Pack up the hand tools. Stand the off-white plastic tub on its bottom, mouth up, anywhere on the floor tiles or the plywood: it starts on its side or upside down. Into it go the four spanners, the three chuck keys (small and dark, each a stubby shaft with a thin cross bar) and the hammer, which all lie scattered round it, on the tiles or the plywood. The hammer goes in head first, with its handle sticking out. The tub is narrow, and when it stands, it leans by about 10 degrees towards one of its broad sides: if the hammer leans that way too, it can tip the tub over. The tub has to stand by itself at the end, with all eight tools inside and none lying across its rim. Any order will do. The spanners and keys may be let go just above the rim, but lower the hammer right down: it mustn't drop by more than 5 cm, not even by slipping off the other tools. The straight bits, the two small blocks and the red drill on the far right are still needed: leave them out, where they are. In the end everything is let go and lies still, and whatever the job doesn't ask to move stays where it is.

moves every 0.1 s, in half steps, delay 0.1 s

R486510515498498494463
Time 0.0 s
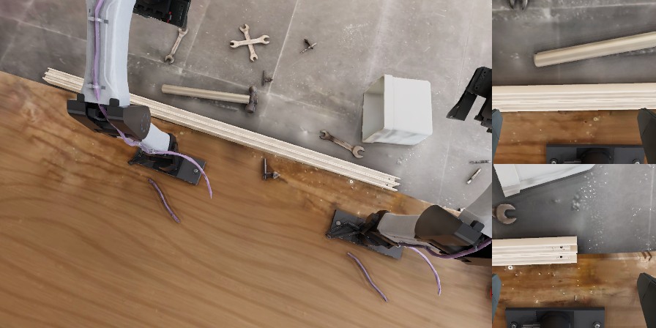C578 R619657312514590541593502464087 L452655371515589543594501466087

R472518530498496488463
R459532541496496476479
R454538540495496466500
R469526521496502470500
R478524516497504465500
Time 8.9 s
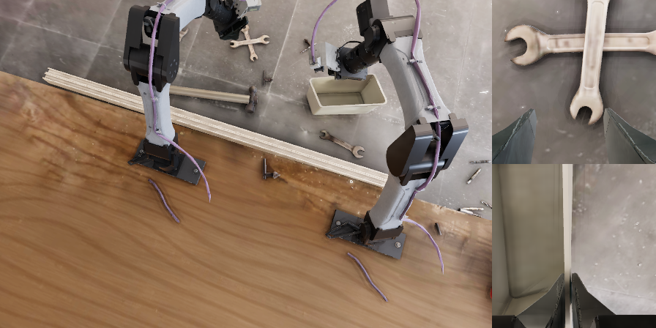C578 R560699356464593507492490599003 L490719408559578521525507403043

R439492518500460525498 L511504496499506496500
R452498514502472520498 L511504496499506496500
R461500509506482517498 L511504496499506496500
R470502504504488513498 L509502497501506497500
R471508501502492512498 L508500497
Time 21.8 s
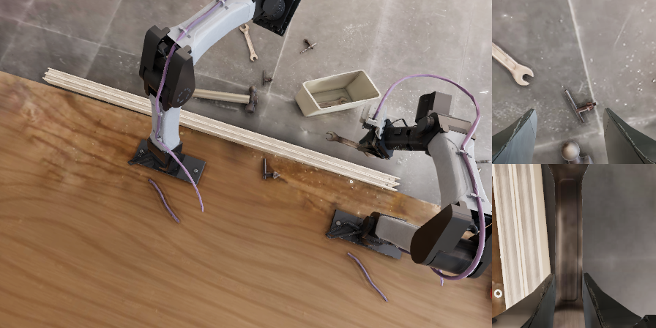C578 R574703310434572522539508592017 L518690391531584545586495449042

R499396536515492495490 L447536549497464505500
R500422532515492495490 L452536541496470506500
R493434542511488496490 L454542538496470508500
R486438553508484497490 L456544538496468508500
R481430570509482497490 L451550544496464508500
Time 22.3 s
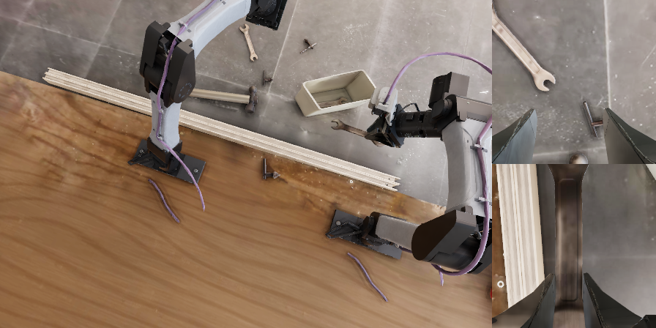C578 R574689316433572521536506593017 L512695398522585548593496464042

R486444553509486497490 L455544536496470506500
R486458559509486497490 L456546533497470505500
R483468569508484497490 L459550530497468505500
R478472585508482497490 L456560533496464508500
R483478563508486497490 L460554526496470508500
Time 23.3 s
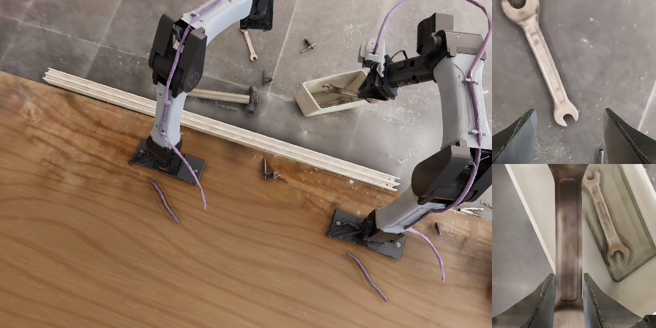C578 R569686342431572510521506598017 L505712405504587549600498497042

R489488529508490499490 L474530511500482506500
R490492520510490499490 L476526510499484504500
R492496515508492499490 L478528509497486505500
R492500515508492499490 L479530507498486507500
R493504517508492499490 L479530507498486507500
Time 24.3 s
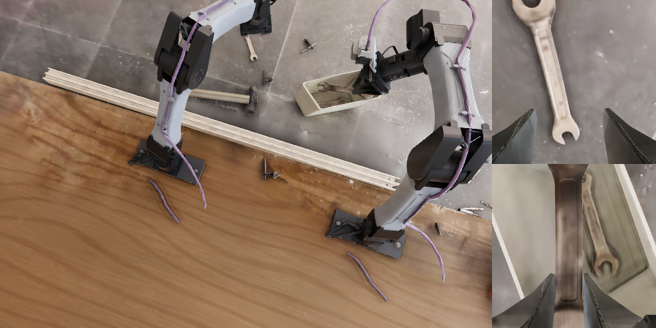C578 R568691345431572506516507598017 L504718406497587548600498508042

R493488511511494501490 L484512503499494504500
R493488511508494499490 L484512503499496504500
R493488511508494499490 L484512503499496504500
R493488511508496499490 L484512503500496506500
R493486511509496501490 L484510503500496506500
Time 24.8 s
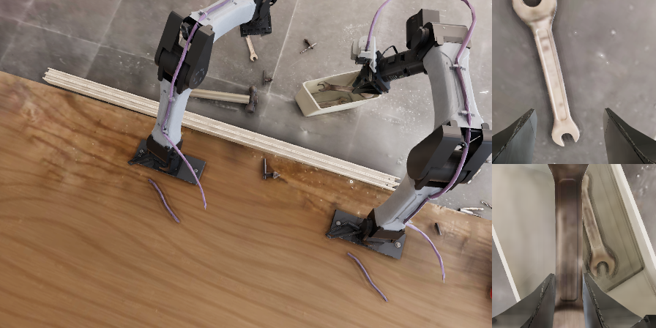C578 R568691345431572506515506599017 L504718406497587548600499509042

R492486509508496499490 L484510503500496506500
R492486509508496499490 L482510504499496504500
R492486509508496499490 L484510503499496504500
R492486509508496499490 L484510503499496504500
R492486509508496499490 L484510503499496504500
R494486508508496499490 L486510503499496504500
R498486507506498500490 L484510503499496504500
R500490506 L485508505499496504500
R499492504 L486508503499496504500
R499492504 L487508504499496504500
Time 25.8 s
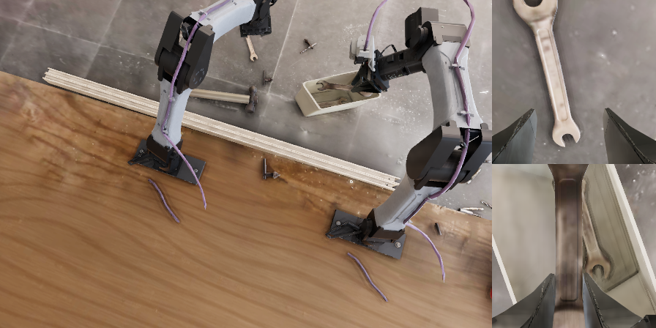C578 R567690346431572507514504599017 L504719406497587548600498509042

R501494504 L485508505499496504500
R499492504 L485508505499496504500
R499494503 L487508504499496504500
R501494502 L486508503499496504500
R501494502 L485508505499496504500
R501494502 L485508505499496504500
R501494502 L486508503499496504500
R499494503 L486508503499496504500
R501494502 L484508503499496504500
R501494502503498501526 L475528508499496504500
R499494503503498501526 L465548509499496504500
R499494503503498501521 L462558506496496508500
L461560504494494508500
R487478485501500496500 L470552506496496508500
R474460473499500492500 L473548502496498508500
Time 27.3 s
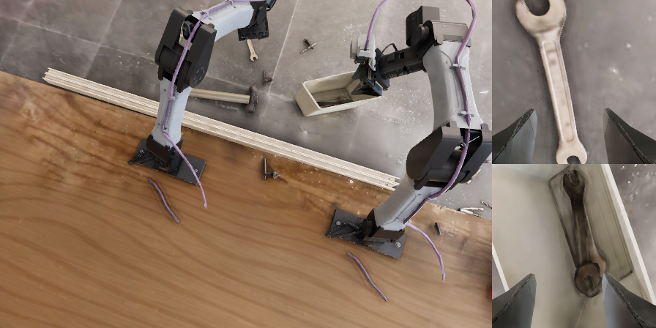C578 R567690347431572507513502599042 L502726407497587549599498511042

R459454452499500485500 L473540502496498508500
R452450438500502481500 L473536502498498507500
R450456426499504477500 L474534504498498507500
R474480446496506482500 L475528502496498508500
R479500448492508482500 L475532502496498508500
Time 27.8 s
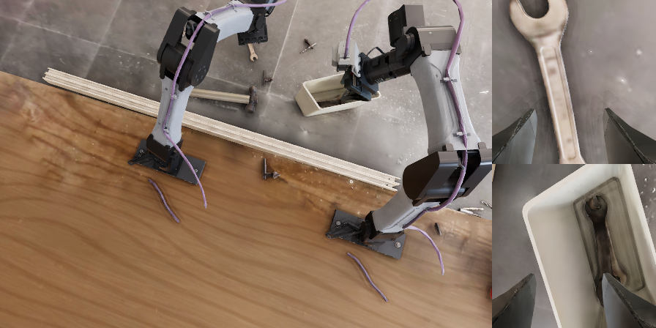C578 R555681337437577506508499600042 L502731407497587549599498511042

R478512446491510480500 L476536504498498507500
R465512434492508477500 L475532502496498508460
R462504430494508477500 L472532499494498508460
R465506432496510476500 L473530496494498506478
R468514435496510474500 L475530496492500507486
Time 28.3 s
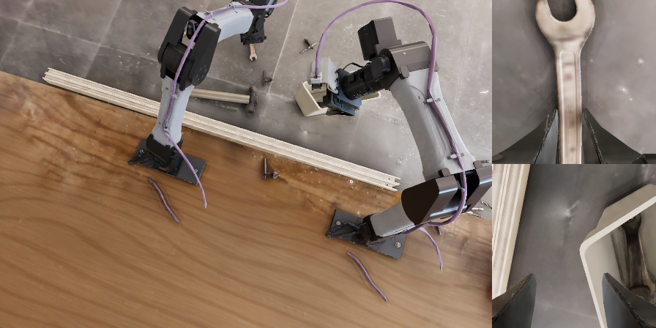C578 R545683327446584504507500600042 L502731408497586551599497511015

R470522434494512475500 L475530496492500507486
R473524437496512474500 L475530496492500507486
R476526441496512474500 L482500491494504506490
R477526444498512475500 L492472488494508506490
R491520461499514479500 L494466489496510506490
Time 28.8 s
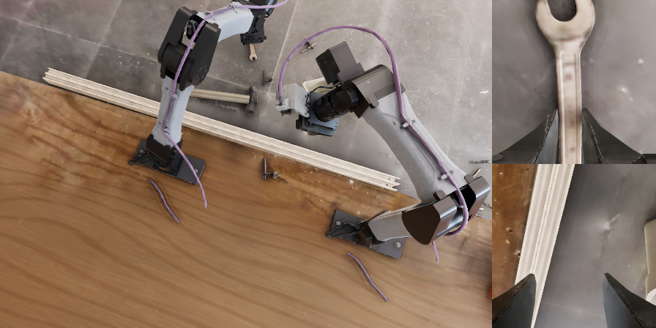C578 R533688313459591501506502600042 L501731407495587549599500510015

R496520468500514481500 L513442487501518502490
R494522470501512483500 L530416484503526497490
R491524465501510483500 L539396483506530494490
R490528463500508481500 L559380482513536489490
R488532464500508481500 L572370481516540486490
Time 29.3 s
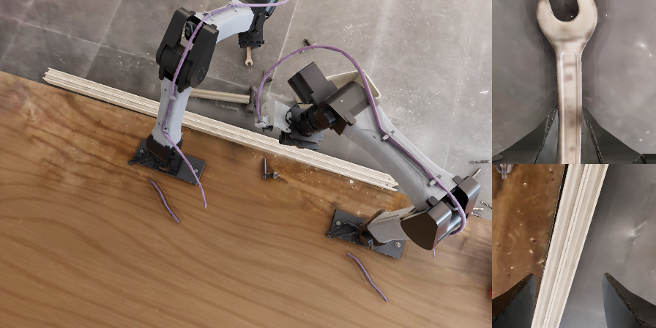C578 R528692307467594501507502600042 L503726400499590544600503496015

R491532467501510483500 L567376480517538488490
R492540469500510481500 L565384474515538489490
R492546469499510479500 L566388470513538489490
R493548473499508479500 L562392471513538489490
R496554474497508478500 L567388467515538487490
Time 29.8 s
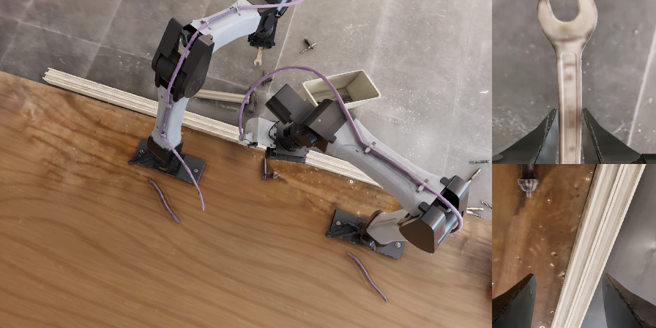C578 R522697300474597501507501600042 L513714392510589544597501474015

R496556476499510477500 L566386463515540487490
R499554477499508477500 L565390466515538487490
R499558477499508477500 L568392463514538485490
R500562481499508477500 L566392459514540485490
R503560482499508479500 L562396458514538485490
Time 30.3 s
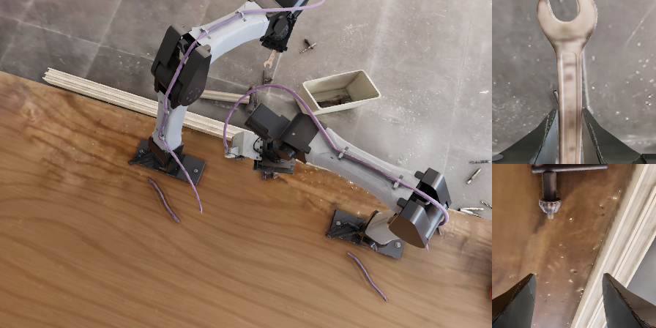C578 R517706295483599500507502600042 L523705384522588542588500453015

R508554485499508479500 L565394455514538485490
R511548490502506480500 L566394453514540485490
R513544494503506482500 L565398453514538485490
R515544495501506485500 L566400451512538485490
R515542495501504485500 L567400446512540485490
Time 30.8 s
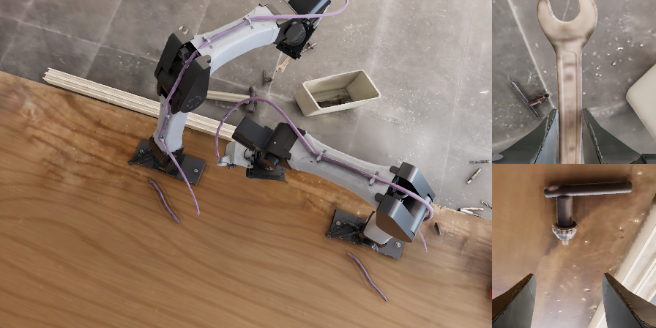C578 R516713293489599499509502600042 L534696374533587537576499435015

R516540497501504485500 L564406451511538484490
R518532496502504487500 L565420447510538486490
R518524498503504489500 L565428443509540489490
R519516500503504489500 L564434445509538489490
R517514501501504491500 L569450441507538489490
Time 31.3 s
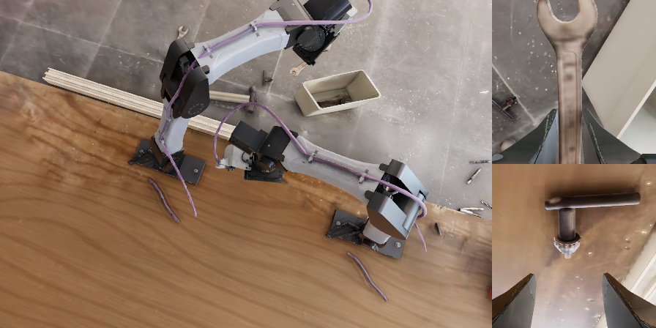C578 R516716292491600499509502600042 L545686364545583533561499421015

R517514501501502491500 L568466439506540494490
R517514501501502491500 L565474443504538494490
R517514501501502491500 L561480444504536494490
R517514501501502491500 L553484451504532492490
R517514501501502491500 L547486457504530492490
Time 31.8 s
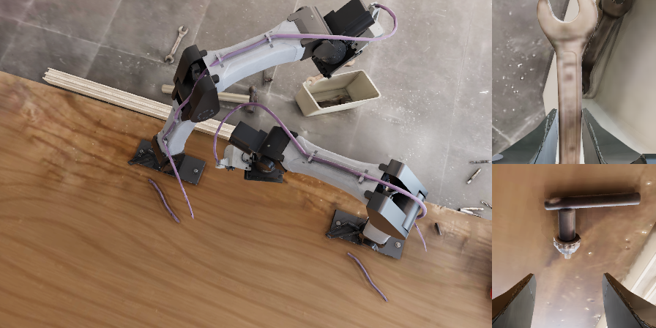C578 R516716292491600499509502600042 L556686354551583524543499410015

R517514501501502491500 L543486465504526492490
R516512499501502491500 L541482472505522490490
R513508500500502494500 L531478479505516490490
R506504500 L526480483503516491490
R506502498 L521486487504514492490
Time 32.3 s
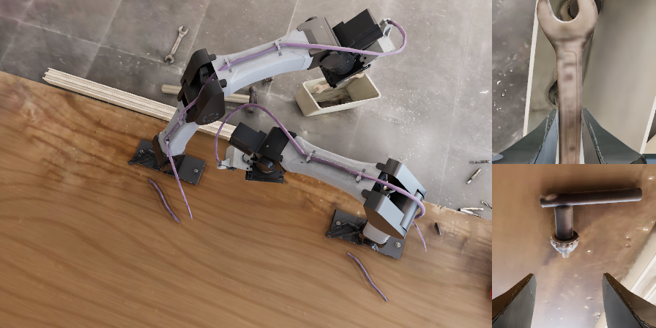C578 R517717293494600499509501600042 L561688349554582519534500406015

R506502498 L519492487504514492490
R506502498 L516500484503514495490
R506502498 L511508482501516497490
R506502498 L510508480499516498490
R504500499 L509502482499512498490
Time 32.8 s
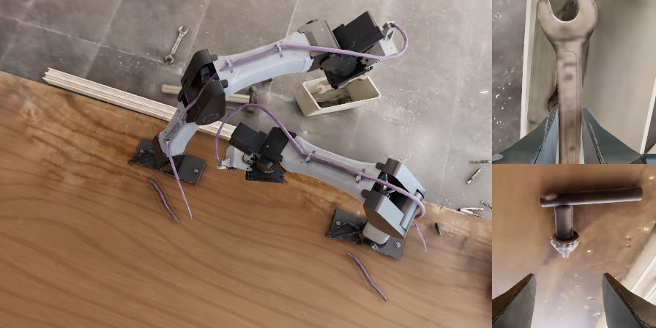C578 R517717292494600499510501600042 L562689349556581517529500404015

L508498485501510497490
L508496487501508497490
L506496487499508498490
L506494487499508498490
L506494487499506498490
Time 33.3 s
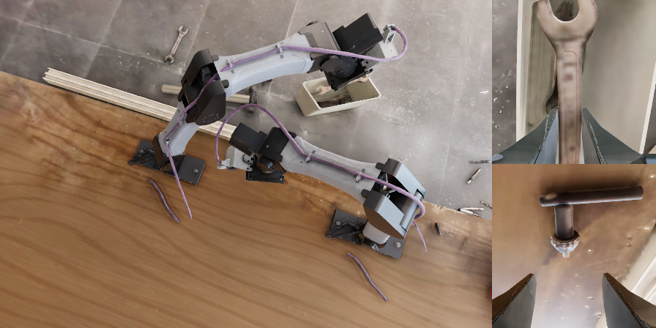C578 R517717292495600500510501600042 L563689348557581516528500404015

L504494488501506497490
L505494490501506497490
L505494490501506497490
L505490490501506497490
L505490490501506497490
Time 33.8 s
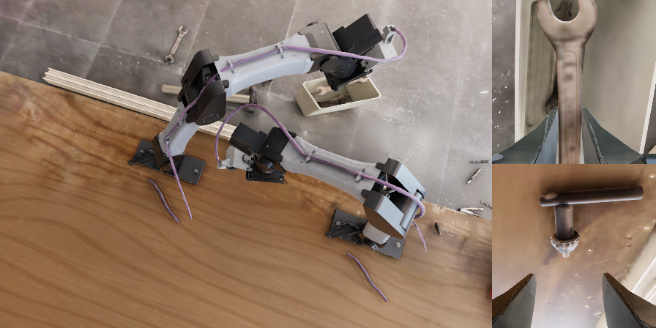C578 R517717292495600500510501600042 L563690348557581516527500404015

L505490490501506497490
L505490490501506497490
R499520498500494494500 L505490490501506497529
R499540496500486487500 L505490490501506497529
R499550496500484487500 L504490492499504498523
R497548497501484491500 L503490497
R498538501501488497500 L482476508499498498500
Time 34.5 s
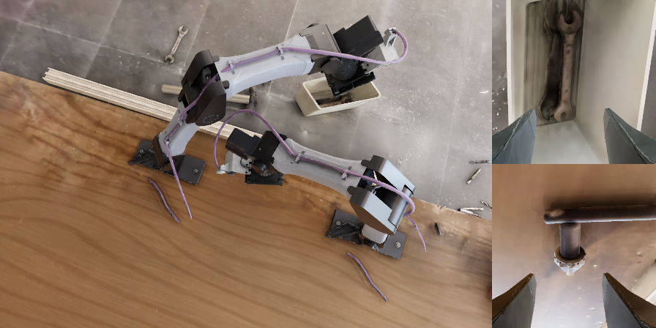C578 R518724291501600498506502600042 L563690347557581515525500403043

R499532503502492499500 L460462520499494498500
R498526501502494499500 L437456532499488498500
R498524501 L419450542501484496500
R498524501 L409444551501480496500
R498522501500496500460 L409452549501480496500
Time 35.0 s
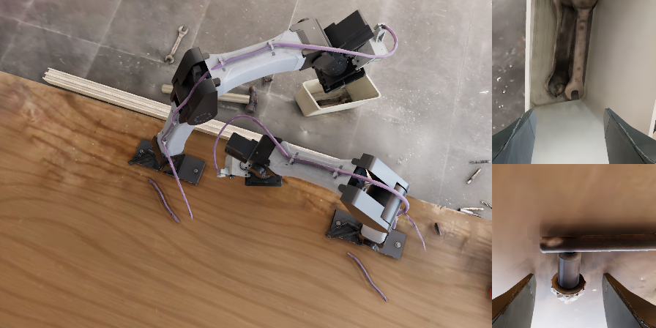C578 R518728292502600500504500600042 L553688351554582517531499405043

R500522500498496501460 L408464545501480496500
R503522497497496499479 L420474537499482498500
R503522497497496499481 L422476538501482496500
R503522497497496499481 L420478539501482496500
R503522497497496499481 L422478538501484496500
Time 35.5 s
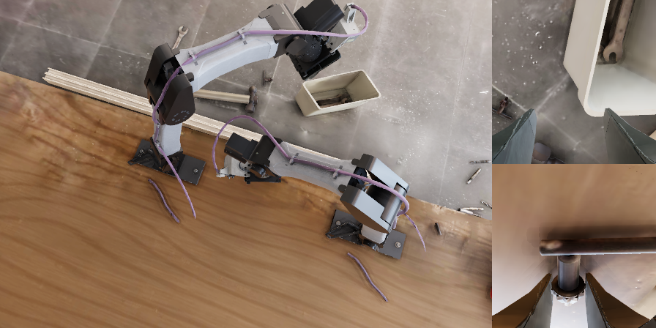C578 R517728292502600501504499600020 L537686358551583522541499409043

R503522497 L423478540503482495500
R503522497 L420482539503484495500
R503522497 L425484535501484497500
R504496499499498503490 L424486538501484497500
R504472501499500504490 L420488537501484497500
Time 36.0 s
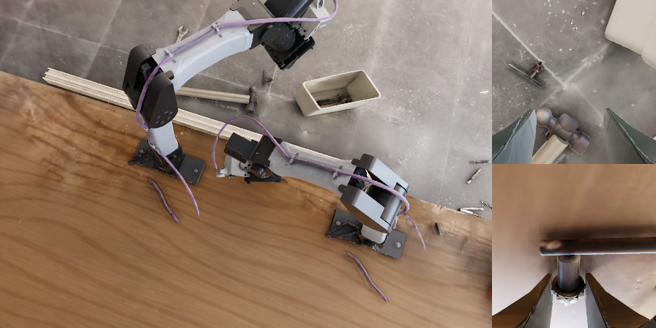C578 R518728292502600501504499600020 L521687366547584527552498415043

R504458501500500506490 L423490534501486497500
R505432509505502515490 L427490533503486495500
R499406522511504526490 L428492532503486495500
R501390529514508531490 L426494531501486497500
R512394536516508530490 L425496533501484497500
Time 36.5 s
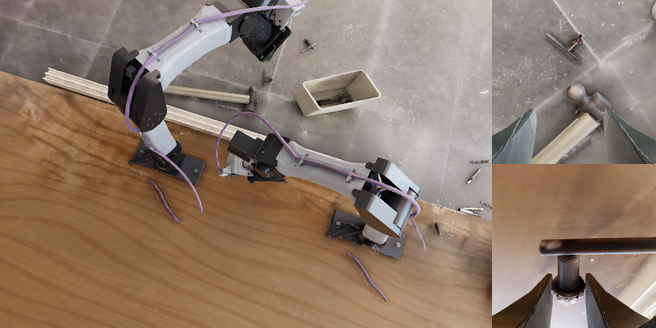C578 R520718293497600503506497600020 L508689373544585531560498420043

R516402543516508530490 L427498533503486497500
R522406547516506530490 L424498531503486497500
R532414551518506528490 L426498531504486499500
R534418552519504525490 L426500531504486499500
R536422551519504525490 L426502531503486497500
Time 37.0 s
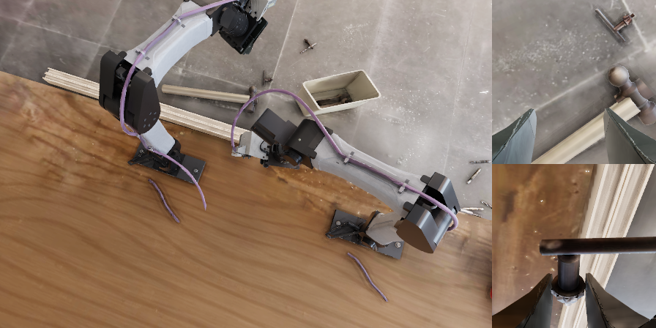C578 R526703302484598515515488598020 L494692379539585534568498427043

R541430554520504523490 L425504529501486497500
R544434557522502522490 L427504528502486499500
R545436559522502522490 L430504530504486499500
R545442561524502522490 L430508530504486499500
R545448561526500521490 L427512528502486499500
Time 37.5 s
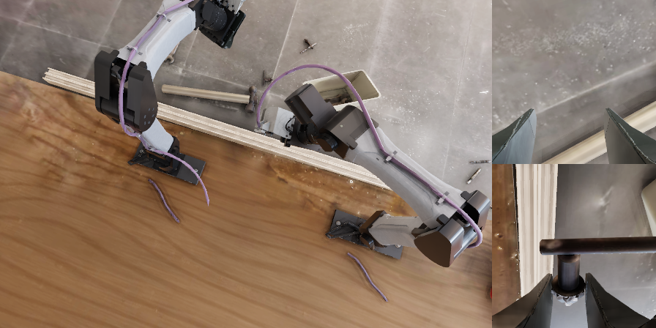C578 R537692314476593529525477594020 L480696386534586538576498435043

R547450560527500518490 L427514528502486499500
R549452558527500516490 L429518528502486499500
R549454560528500516490 L431524527500486500500
R551454559530500513490 L430528525496486501500
R533464537522496510490 L453524516496492499500
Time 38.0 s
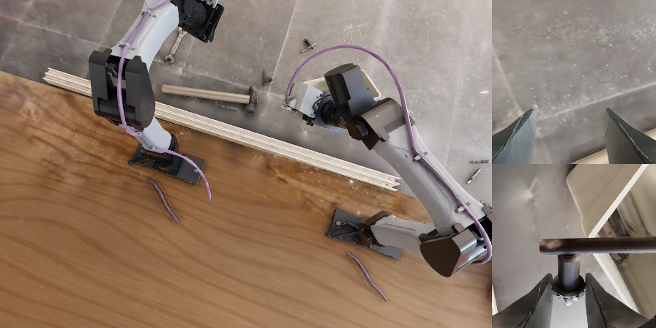C578 R549686329471584547534464587020 L465700393530586542583499444043

R533466537524496509490 L451530516496490499500
R538466546527498510490 L447530520497490499500
R550462557530502509490 L434538524496486501500
R554472560532502508490 L430544523494484502500
R553482558534502506490 L432546523494484502500
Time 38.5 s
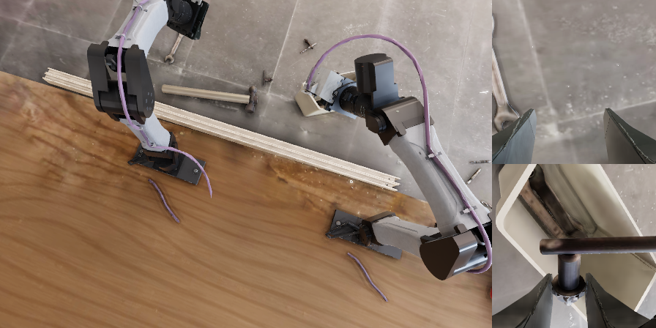C578 R559683341471573562540451577020 L455705399525586544587500451043

R554490554530502503490 L434546522494486502500
R533488531520498502490 L453534511496490499500
R516494516518496503490 L459534509496490499500
R503500508518496503490 L461532511497490499500
R503506503515498501490 L459538509496490499500
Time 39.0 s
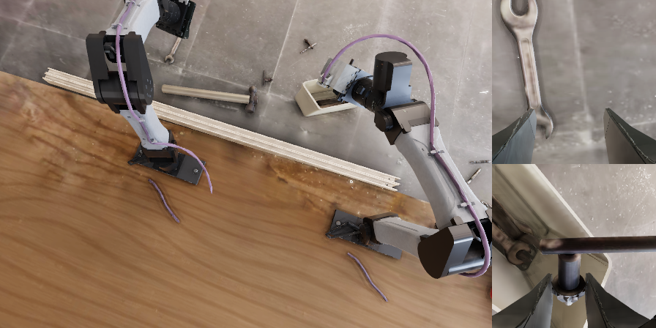C578 R564687347473566569542443571020 L446711403522586546590500457043

R505496503515500501490 L461536504496490499500
R506486504515500501490 L469530502496492499500
R507482502511500501490 L475526500496492499500
R507480502509500501490 L479526501496494499500
R506480504509500501490 L480526498496492499500
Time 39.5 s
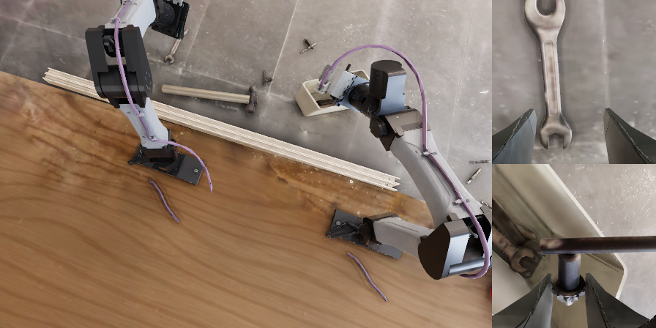C578 R564690347472565571542442570020 L443715404520587546591500460043

R506482504508500499490 L480526496496492499500
R506486504506500500490 L478526497496492501500
R506488504506500500490 L478526497496492501500
R506486504506500500490 L480520496496492499500
R506486504506500500490 L481516494496492499500
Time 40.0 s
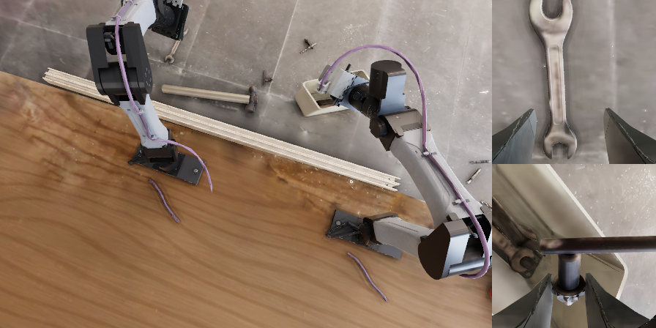C578 R564690347472565571542442570020 L442719405520587545592500460043

R506486504506500500490 L484512495496492501500
R506486504506500500490 L485510494496494501500
R506486504506500500490 L485510494496494501500
R506486504506500500490 L485510494496494501500
R505488503 L485510494496494501500
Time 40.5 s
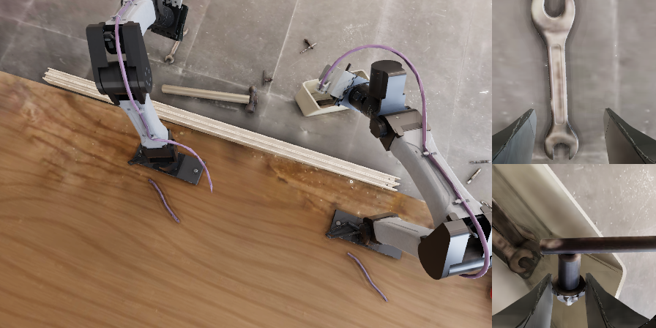C578 R565690348472565571542441569020 L441719405519587546592500461043

R503490501 L485510494496494501500
R503490501 L485510494498494501500
R503490501 L488506496498494501500
R502490499 L495502497
R500490500
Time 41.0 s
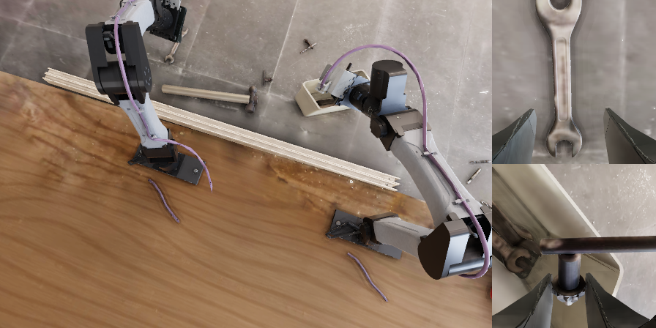C578 R565690348473564571542441569020 L440720404518588545593500462043

R500490500
R500490500
R500490500
R500490500
R500490500
R502490499504500501523
R502490499504500501523
R502492499503500501520
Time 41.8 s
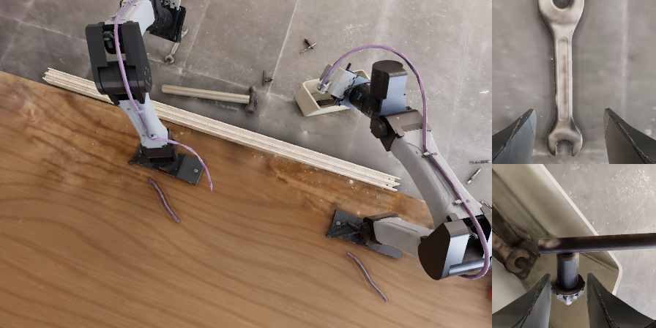C578 R565689348472563572542440568041 L440720404518588545593500463043

hold
hold
hold
hold
hold
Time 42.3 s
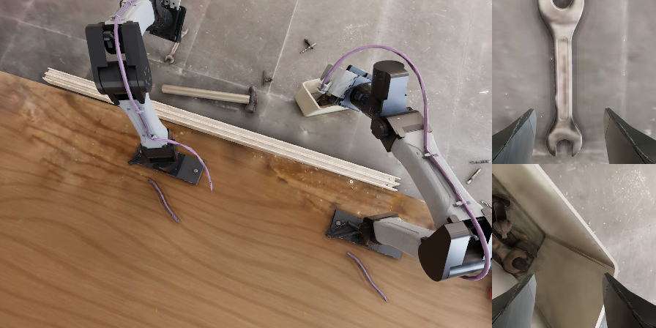C578 R565689348473563573542440568042 L440720404518588545593500463043

hold
R493476517497502503500
R488454533496504506500
R480446566496508512500
R473458585492510515500
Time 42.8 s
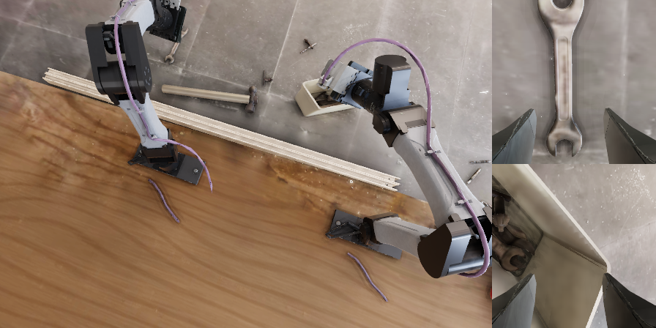C578 R564683352473563572544441568042 L440720404518588545593500463043

R472482587487512517500
R476494563488510515500
R475500565490510516500
R473504572489510518500
R468512588487512519500
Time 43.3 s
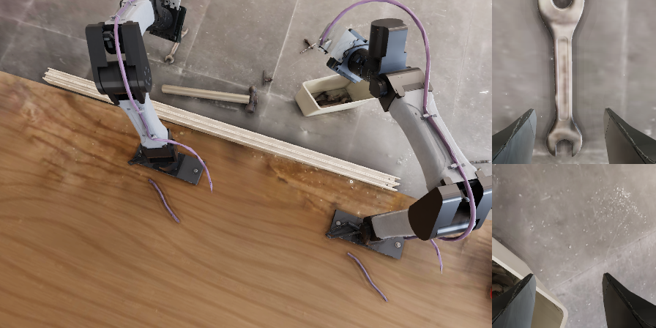C578 R560680369473566570553450568042 L440720404518588545593500463043

R476518561489510516500
R476524561489510516500
R474526568489510518500
R471534583487512519500
R478538556488510515500
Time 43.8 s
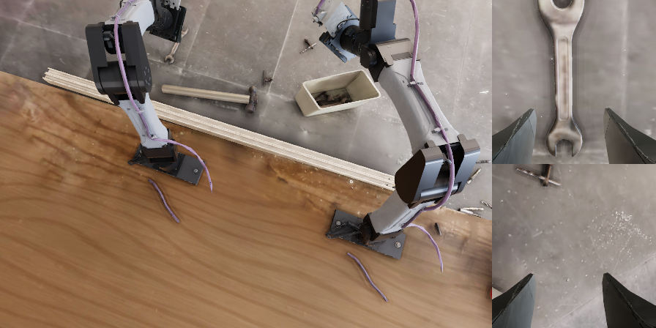C578 R557685382472568568561458567042 L440720404518588545593500463043

R478544554488510515500
R475544559489510518500
R471552573488512521500
R478552549486508515500
R481560544486510515500
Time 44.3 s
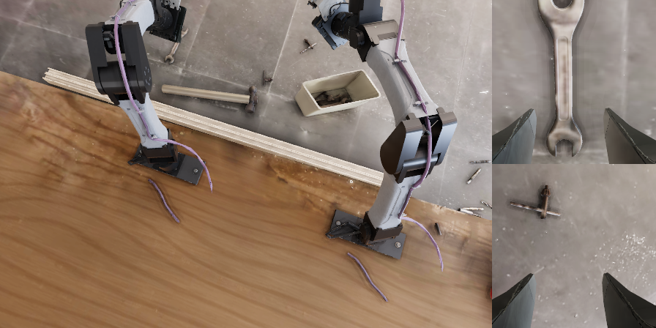C578 R554692392471569566568466565042 L440720404518588545593500463043

R480560549487510517500
R477570558487512519500
R483564539486510515500
R484572528486510515500
R484566528489508516500
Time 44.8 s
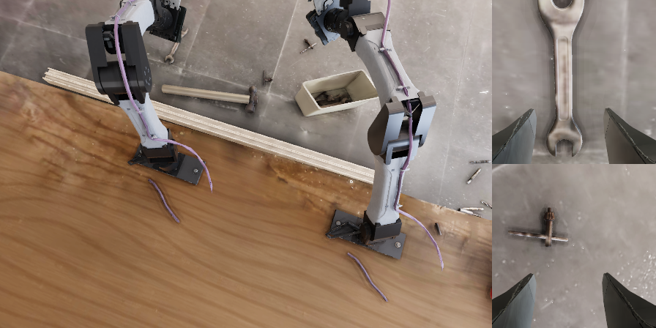C578 R552703400470571563574476563042 L440720404518588545593500463043

R483562531490508516500
R486562528490508514500
R487556523492508513500
R487538519495504510500
R489534516495504510500
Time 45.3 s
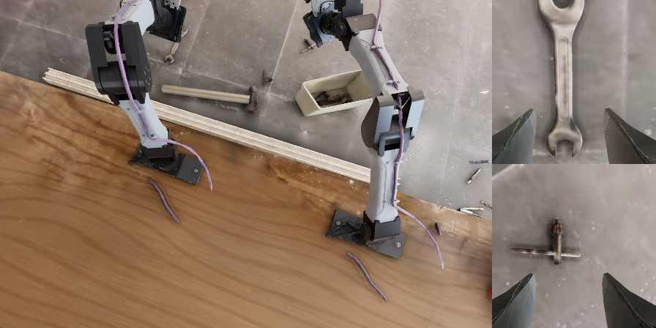C578 R550712404469573561578483560042 L440720404518588545593500463043

R490532514497504509500
R491536511494504508500
R492542507494502506500
R492546507492502507500
R492546507494502506500
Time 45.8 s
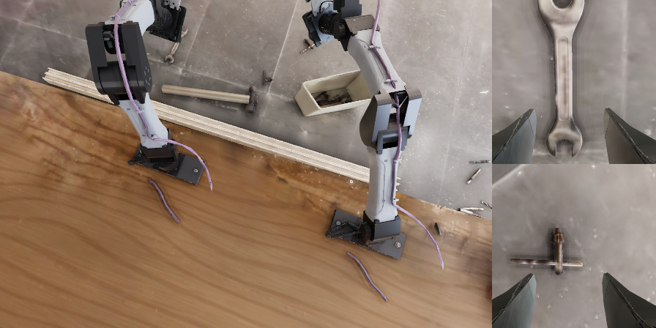C578 R550714405468572561580486558042 L440720404518588545593500463043

R492542509494502508500
R494534506496502506500
R493532504495502504500
R492532503495500504500
R492532503495500504500
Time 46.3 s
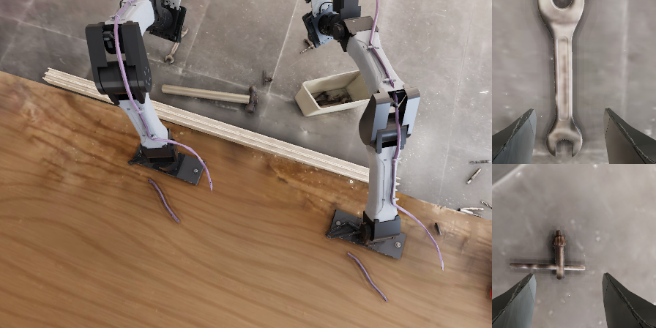C578 R550715406467572562581487558042 L440720404518588545593500463043

R492532503495500504500
R492532503495500504500
R494532502495500504500
R494534502495500504500
R496528499
R496522501
R496522501
R496520499
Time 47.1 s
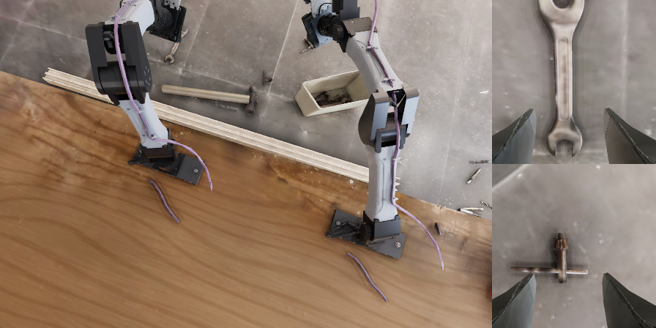C578 R549717406467572561581488558042 L440720404518588545593500463043

R496520501
R498522501
R496520501
R496520501
R496520501
R496520501
R496520501
R496514501
R496506501
R496504501
R496506501
